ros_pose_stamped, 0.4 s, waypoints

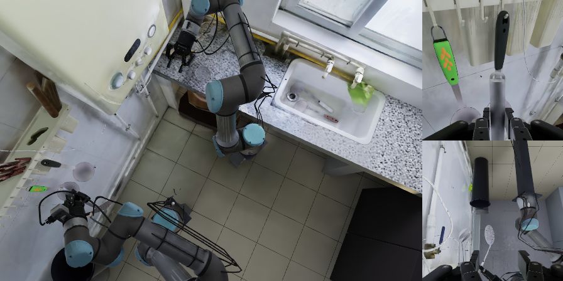R 466 -217 581, -32 88 -35, -94 -34 1, 54. L 313 451 671, 75 -9 -65, -11 -99 1, 22. Camera -74 72 1764, 15 -14 -98, -70 -72 0
right_pose: {position: {x: 0.4657, y: -0.2167, z: 0.5808}, orientation: {x: -0.671, y: 0.472, z: 0.471, w: 0.325}}
right_gripper: {position: 0.0544}
left_pose: {position: {x: 0.3135, y: 0.4507, z: 0.6708}, orientation: {x: 0.908, y: -0.051, z: 0.415, w: 0.027}}
left_gripper: {position: 0.0225}

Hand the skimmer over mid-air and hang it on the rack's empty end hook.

right_pose: {position: {x: 0.4655, y: -0.2166, z: 0.5811}, orientation: {x: -0.671, y: 0.472, z: 0.470, w: 0.325}}
right_gripper: {position: 0.0550}
left_pose: {position: {x: 0.2972, y: 0.5985, z: 0.7242}, orientation: {x: 0.907, y: 0.133, z: 0.396, w: -0.057}}
left_gripper: {position: 0.0000}
